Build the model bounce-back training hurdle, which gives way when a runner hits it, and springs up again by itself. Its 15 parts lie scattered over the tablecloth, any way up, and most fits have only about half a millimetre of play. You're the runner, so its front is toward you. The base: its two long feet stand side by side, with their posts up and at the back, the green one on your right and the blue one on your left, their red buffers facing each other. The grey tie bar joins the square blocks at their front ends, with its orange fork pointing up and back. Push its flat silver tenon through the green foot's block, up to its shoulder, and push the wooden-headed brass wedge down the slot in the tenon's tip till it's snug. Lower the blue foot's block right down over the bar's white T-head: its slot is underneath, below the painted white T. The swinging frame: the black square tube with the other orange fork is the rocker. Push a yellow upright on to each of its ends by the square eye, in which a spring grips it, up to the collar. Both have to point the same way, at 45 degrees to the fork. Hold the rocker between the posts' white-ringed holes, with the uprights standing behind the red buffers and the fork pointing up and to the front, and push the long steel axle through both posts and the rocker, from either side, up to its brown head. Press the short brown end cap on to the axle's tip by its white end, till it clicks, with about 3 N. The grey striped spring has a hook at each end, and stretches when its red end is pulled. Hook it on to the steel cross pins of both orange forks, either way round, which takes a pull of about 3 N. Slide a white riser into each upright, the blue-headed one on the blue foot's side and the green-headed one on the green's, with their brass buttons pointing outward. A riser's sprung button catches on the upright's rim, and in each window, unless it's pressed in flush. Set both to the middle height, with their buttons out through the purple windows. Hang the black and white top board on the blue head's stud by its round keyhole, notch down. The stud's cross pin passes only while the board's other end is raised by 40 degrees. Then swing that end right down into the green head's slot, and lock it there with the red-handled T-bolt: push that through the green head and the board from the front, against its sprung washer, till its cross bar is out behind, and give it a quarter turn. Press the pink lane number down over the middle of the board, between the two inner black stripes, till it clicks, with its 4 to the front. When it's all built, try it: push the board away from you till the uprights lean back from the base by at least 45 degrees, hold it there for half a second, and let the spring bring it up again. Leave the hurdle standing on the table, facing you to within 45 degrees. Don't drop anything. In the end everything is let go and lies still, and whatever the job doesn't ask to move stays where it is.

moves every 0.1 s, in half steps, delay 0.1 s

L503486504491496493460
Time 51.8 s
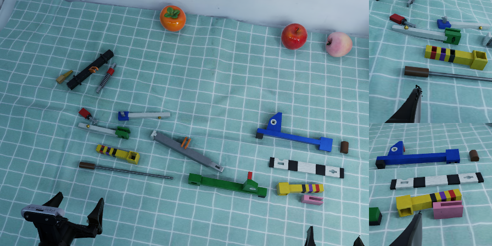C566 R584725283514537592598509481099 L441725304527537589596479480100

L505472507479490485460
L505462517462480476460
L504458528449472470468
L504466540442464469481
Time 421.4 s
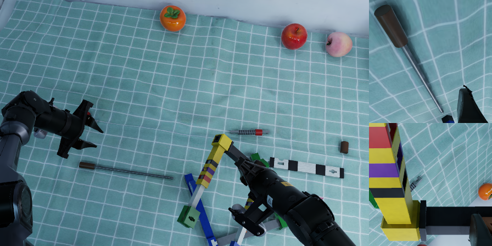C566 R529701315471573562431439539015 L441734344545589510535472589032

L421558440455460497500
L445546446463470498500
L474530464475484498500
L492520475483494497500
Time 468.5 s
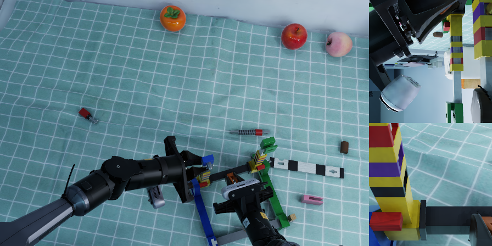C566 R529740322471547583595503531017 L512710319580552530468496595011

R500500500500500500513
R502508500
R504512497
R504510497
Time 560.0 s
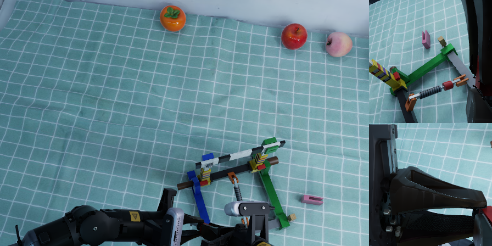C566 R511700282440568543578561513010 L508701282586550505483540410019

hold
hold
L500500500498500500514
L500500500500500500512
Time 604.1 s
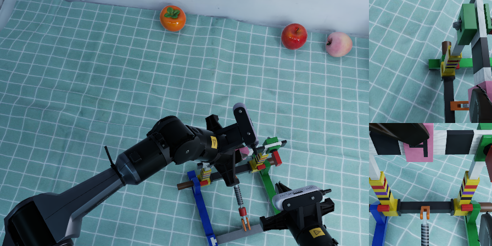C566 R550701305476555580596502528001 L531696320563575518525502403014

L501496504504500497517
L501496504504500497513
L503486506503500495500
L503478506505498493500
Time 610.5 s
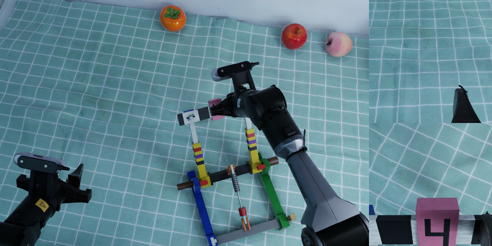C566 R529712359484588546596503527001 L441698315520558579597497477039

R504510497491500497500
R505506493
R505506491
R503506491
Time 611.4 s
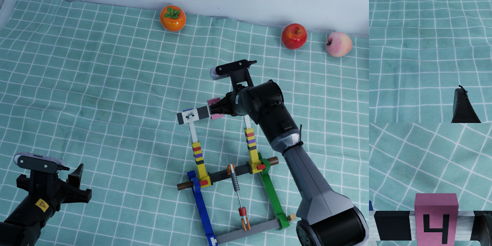C566 R529714359486590542596503527001 L441698315520558579597497477039

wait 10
R502494489505500503500
R503486479509500505500
R507468466519500507500
R508450460528498510500
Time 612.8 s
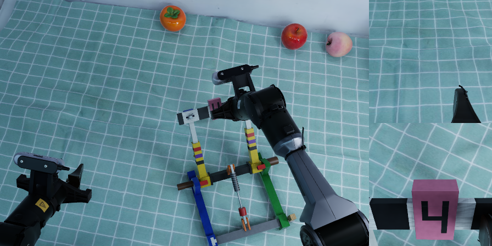C566 R530714356486590541596503527001 L441698315520558579597497477039

R508442450534498511500
R509440444536498510500
R510448440538500510500
R512452435538498510500
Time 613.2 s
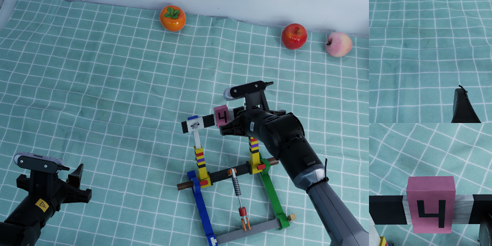C566 R534707345481582554596505527001 L441698315520558579597497477039

R512460435538498510500
R512466435538498508500
R510472438536498508500
R510476440536498508500
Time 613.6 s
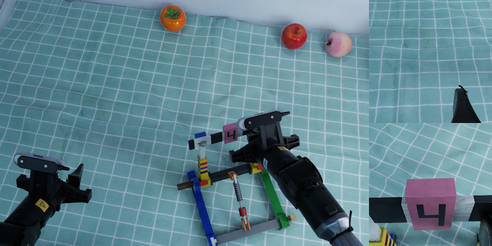C566 R537703333478571567596504527001 L441698315520558579597497477039

R507480444532496509500
R506484448530496509500
R504486453523496506500
R503486455517496505500
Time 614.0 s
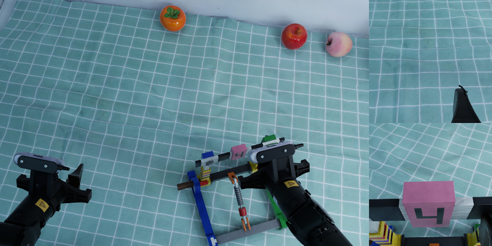C566 R541702322477560576596504526001 L441698315520558579597497477039

R505486444511496502500
R509490432508496501500
R516496422
R521500420
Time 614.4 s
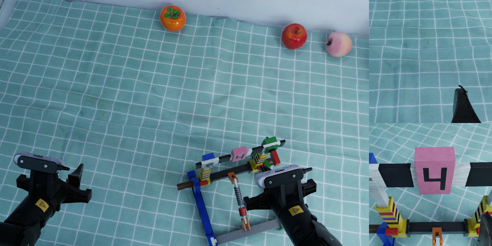C566 R542701312475556579596504528001 L441698315520558579597497477039

R519498432
R518496446
R510494472
R504494489
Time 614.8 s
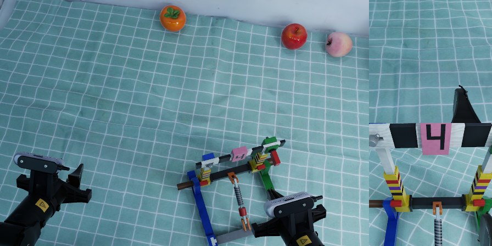C566 R545702301474556579596504528001 L441698315520558579597497477039

R500492500
R498492502
R498492502
R498492500
R498492500
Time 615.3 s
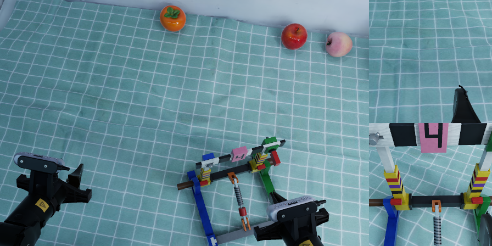C566 R546701300475555580596504528001 L441698315520558579597497477039

R498494500
hold
hold
hold
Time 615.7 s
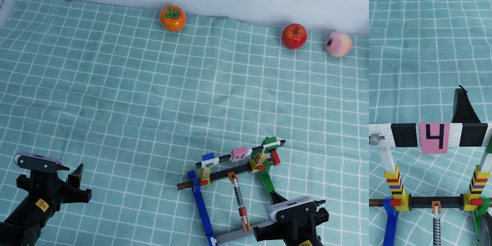C566 R546701300475554580596503528001 L441698315520558579597497477039

R531502503496508499539
R560506506491518497539
R593508501487528494524
R606506493485532496500
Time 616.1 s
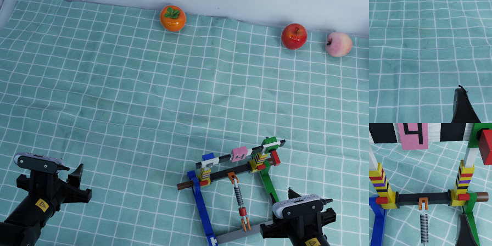C566 R553702301481557580598502522037 L441698315520558579597497477039

R607498483488532498500
R599494474488530502500
R580488471494524503500
R564484471499520504500
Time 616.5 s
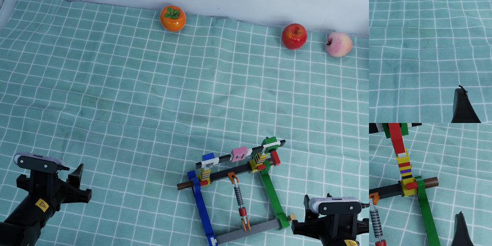C566 R571702297498562578600502501039 L441698315520558579597497477039

R541480479503512504500
R528480485504508501500
R511484494
R504488499
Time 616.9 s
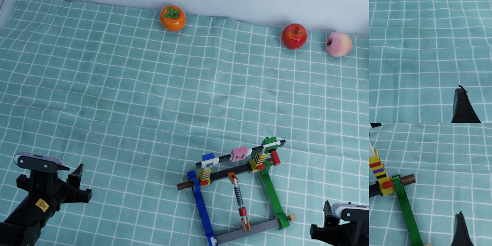C566 R579700293504563578600503493039 L441698315520558579597497477039

R500492502
R498492502
R496492503
R498492502
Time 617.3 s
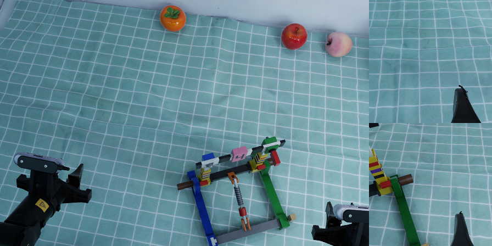C566 R580700293504562578600502493039 L441698315520558579597497477039

R498494502
R498496502
hold
hold
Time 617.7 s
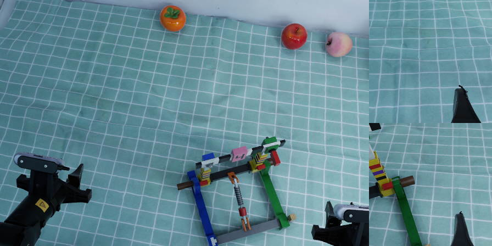C566 R579699293504562578600503493039 L441698315520558579597497477039

hold
hold
hold
hold
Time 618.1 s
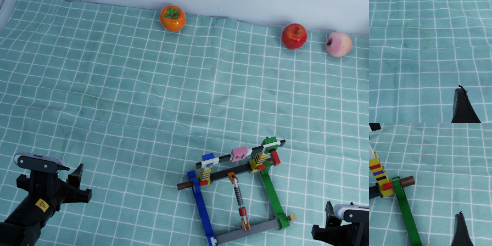C566 R579699293504562578600503493039 L441698315520558579597497477039

hold
hold
hold
hold
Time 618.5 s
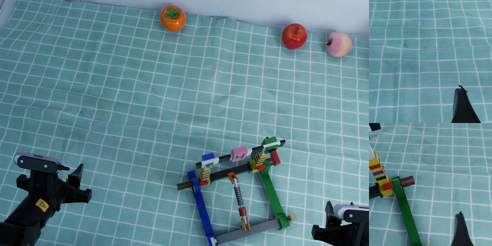C566 R579699293504562578600503493039 L441698315520558579597497477039

hold
hold
hold
hold
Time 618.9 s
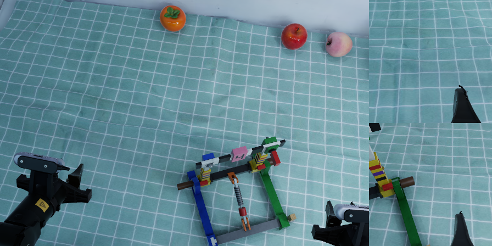C566 R579699293504562579600503493039 L441698315520558579597497477039

done
